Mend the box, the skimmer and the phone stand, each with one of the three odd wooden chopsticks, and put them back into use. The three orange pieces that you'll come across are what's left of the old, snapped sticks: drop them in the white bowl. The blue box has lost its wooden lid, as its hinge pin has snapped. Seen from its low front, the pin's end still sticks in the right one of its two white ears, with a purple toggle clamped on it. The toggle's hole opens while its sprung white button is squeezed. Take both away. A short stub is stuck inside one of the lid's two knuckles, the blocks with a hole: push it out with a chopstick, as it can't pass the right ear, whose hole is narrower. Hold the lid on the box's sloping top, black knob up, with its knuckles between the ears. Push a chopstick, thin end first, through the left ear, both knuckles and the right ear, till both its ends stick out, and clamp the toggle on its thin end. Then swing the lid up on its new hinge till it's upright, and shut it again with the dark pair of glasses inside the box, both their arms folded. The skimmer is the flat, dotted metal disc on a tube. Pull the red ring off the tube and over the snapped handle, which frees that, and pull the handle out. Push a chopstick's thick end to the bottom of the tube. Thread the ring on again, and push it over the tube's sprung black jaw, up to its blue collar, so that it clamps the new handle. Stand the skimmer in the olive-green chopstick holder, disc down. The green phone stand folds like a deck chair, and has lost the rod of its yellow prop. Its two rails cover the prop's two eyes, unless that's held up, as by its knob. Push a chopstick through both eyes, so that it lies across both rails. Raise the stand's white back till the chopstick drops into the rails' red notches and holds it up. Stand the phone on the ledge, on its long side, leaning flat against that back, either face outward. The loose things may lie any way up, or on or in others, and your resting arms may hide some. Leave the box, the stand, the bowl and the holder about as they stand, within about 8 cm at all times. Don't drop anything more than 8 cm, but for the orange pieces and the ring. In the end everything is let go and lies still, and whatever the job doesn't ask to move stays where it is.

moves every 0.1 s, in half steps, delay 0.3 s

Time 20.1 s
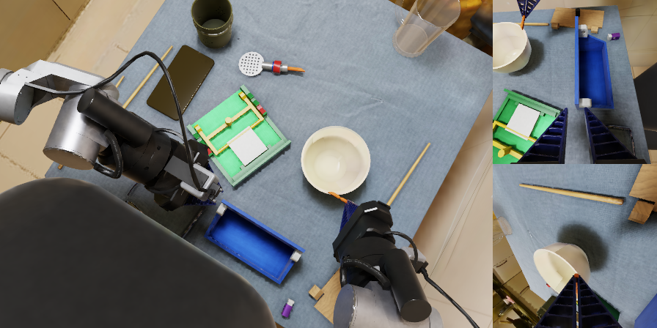C580 R549703267508583555457553427004e528654166 L487699265564572472454506411032e382624294

R487496572491494509497 L442498496507488492500
R493498539494496505524e534494548 L436500497504494491500
R496498513498500501524e523492511 L429498498503500489500
R500500500499500498517 L424504501504502494500
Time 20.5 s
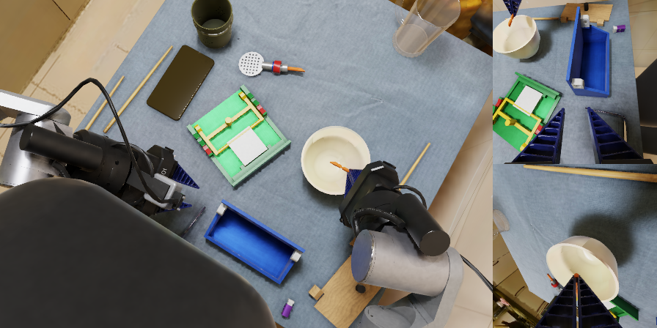C580 R549702282502587549456545422007e536656181 L474698265571568484464516408034e368616283

L426512500498508496500
L428518499493514499500
L435520504492514502500
L445536503491514505500
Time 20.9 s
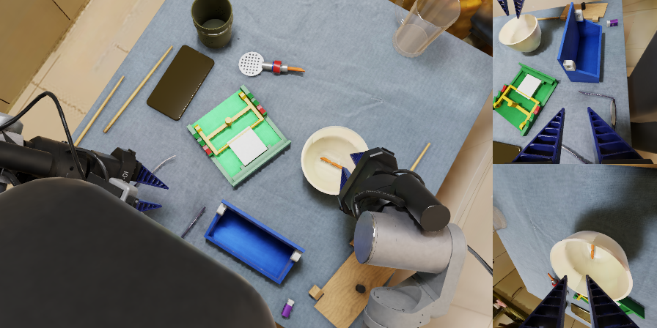C580 R549702282502587549456544422027e539656185 L460698264575564481461518410034e364605284

L452552502490516507500
L456552502490516507500
Re512494496 L473530505496510505500
Re513494495 L479528504497508504500
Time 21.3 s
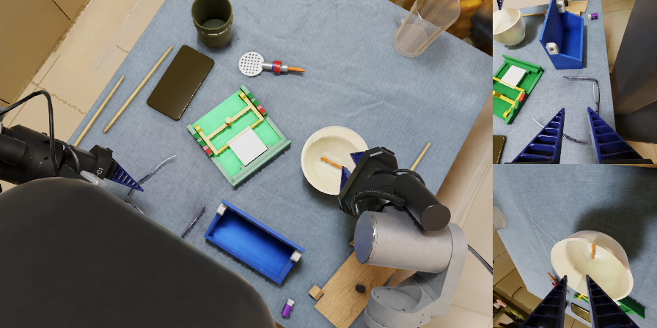C580 R549702283502587549457545422027e540656185 L449706264570564468452510413034e370600293

L484528499495508503500
L480530501495508503500
L485524501495506503500
L487520502497504504500
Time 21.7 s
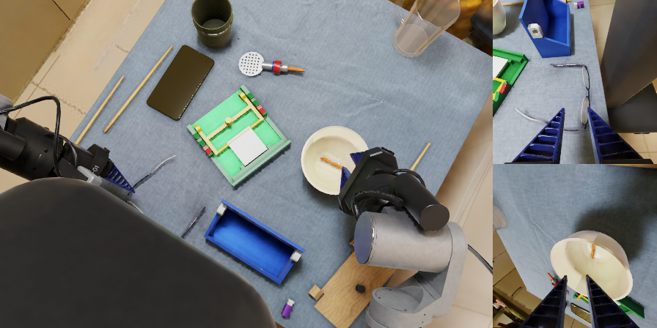C580 R549702282502587549457544422027e541655185 L445711264567564462447506415034e374602297

L492514502498504501500e497512495
L493510499e494512492
L495510503498502501500
L496508500
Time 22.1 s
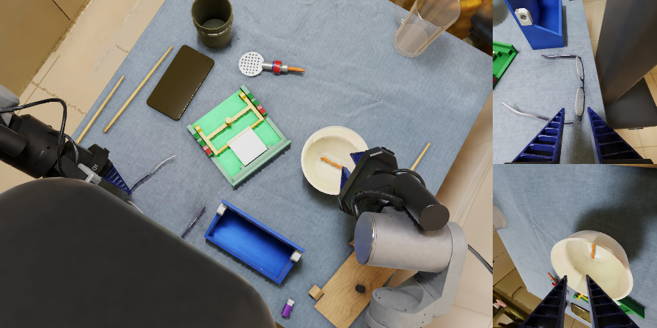C580 R549702283502587549457545422027e541655185 L443715264564564458443502418034e377605299

L496508500498502501500
L495508498
L496508500498502501500e494510492
L497504499e494506492
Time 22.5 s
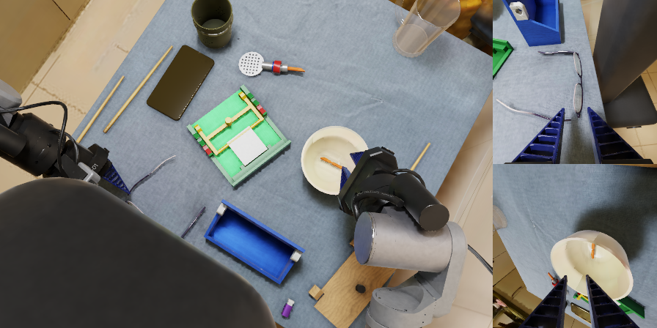C580 R549702283502587549457545422027e541655184 L441717265563564456443501418034e377607298

hold
hold
hold
hold
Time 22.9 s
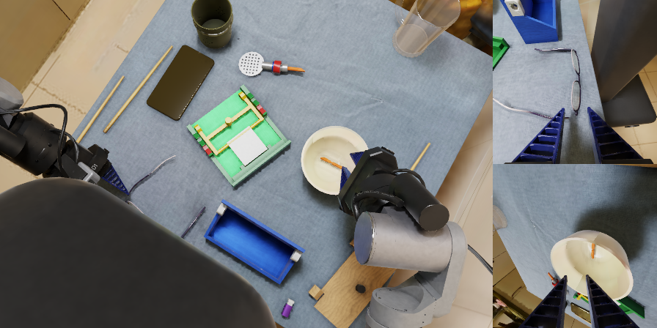C580 R549702283502587549457545422027e541655184 L441718265563564455442500419034e377608298

L508510494
L512518489498502501500
L513520491
L509516495
L507512496
L505510497
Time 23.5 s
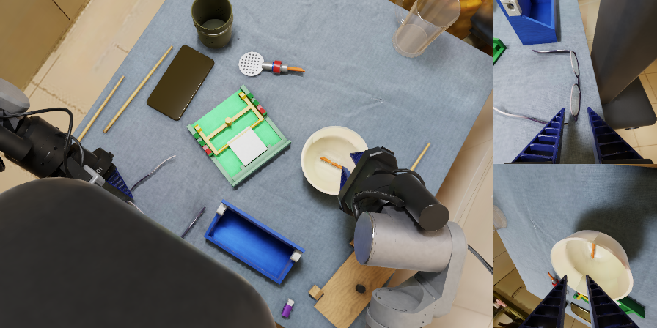C580 R549702283502587549457545422027e541655184 L443721263562563454441499419034e378611298

L505510497
L505508497
L505508497
L505508497
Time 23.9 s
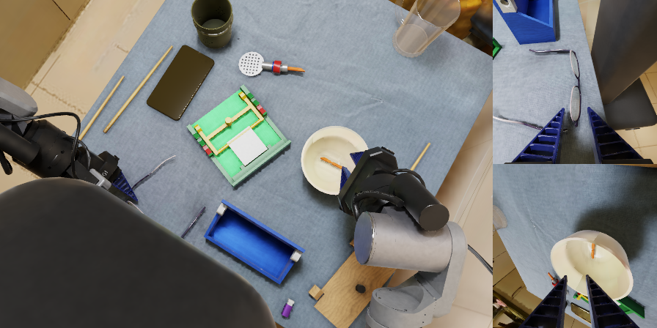C580 R549702283502587549457545422027e541655184 L445723262562564454441499419034e379613298

L505506497
L503504501499500503466e494506492
L501502502498500501466e492504493
L502500504502498499480
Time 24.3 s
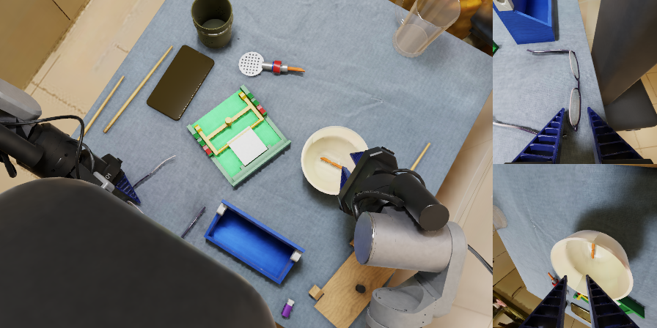C580 R549702283502587549457545422027e541655184 L445724261562564454441498419027e379615297

L499502503501498502491
L498500501500500500491
L498500501500500500491
hold
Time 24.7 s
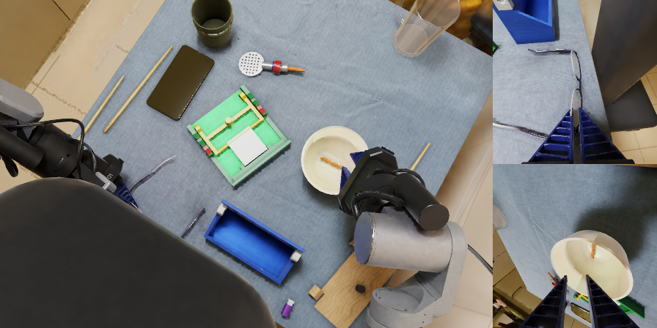C580 R549702283502587549457545422027e541655184 L446724261562564454442498419010e379615297

hold
hold
hold
L501470502
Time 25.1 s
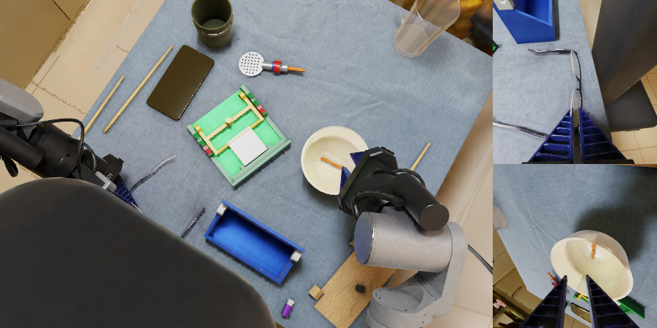C580 R549702283502587549457545422027e541655184 L446724261562564454442498419010e378613297

L501440502
L506450499
L512452501505504497491
L515440508508506498491
L521430510507508496491
L523430511510508497491
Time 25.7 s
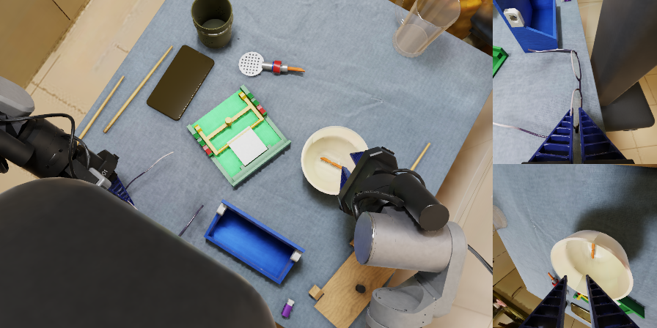C580 R549702283502587549457545422027e541655184 L446713262561565455441500419010e377603298

L524430512512508496491
L525428510512508496491
L517454507505506497491e490468489
L521456510507508496491e490472489
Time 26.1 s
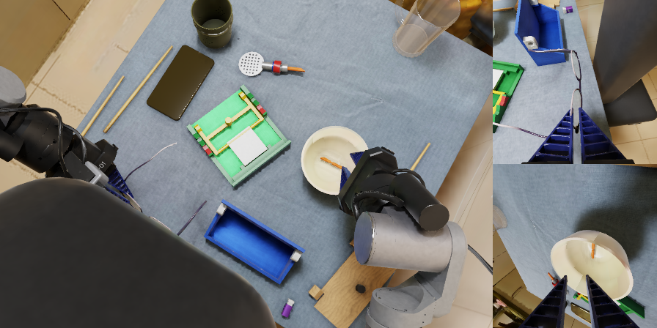C580 R549702283502587549457545422027e541655184 L450699265560568457437507423010e376593299

L528446519514510497491
L531448516513510495491
L535454520518514495491
L541458528524516494491
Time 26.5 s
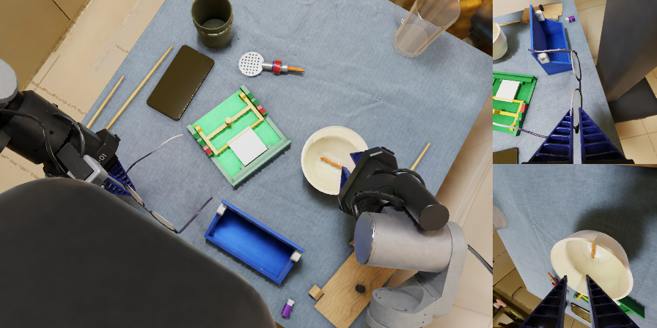C580 R549702283502587549457545422027e541655184 L454690268558570459434512426010e375585298

L532470519517512494491e499492498
L535480520516512496491
L545482531523518497491
R477492482502496504473 L553484534527520495491
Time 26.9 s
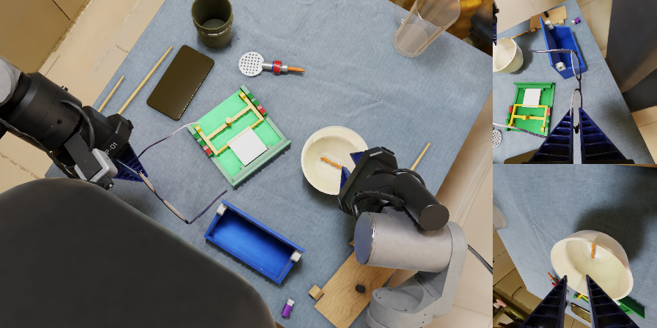C580 R549702283502587549457545422027e541655184 L460682272557573463428523434010e378579299

R455484465503490505473 L544494529525518496491e521514519
R450486456503490505486 L539496523521516496491e514522513
R449486457503490505500 L542496526520514494491
R445484454503488505500 L542500530522516495491
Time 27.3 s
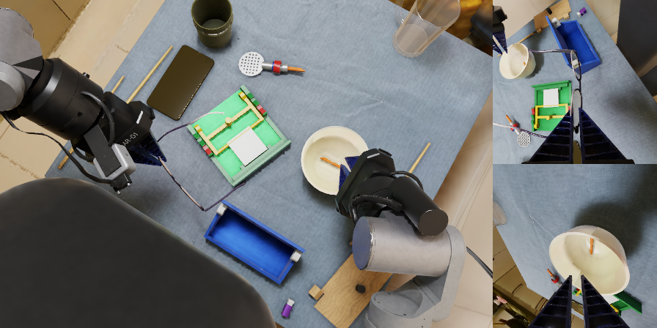C580 R544700280498587550458545421000e540655181 L469680279555578470422535449010e382580302

R449484457501488506500 L540500529521516496491
R447484462501488506500 L546500533523516497491
R442482465504484507500 L551500539529518496491e532524519
R457488473503488505500 L539498527521514496491e520520512
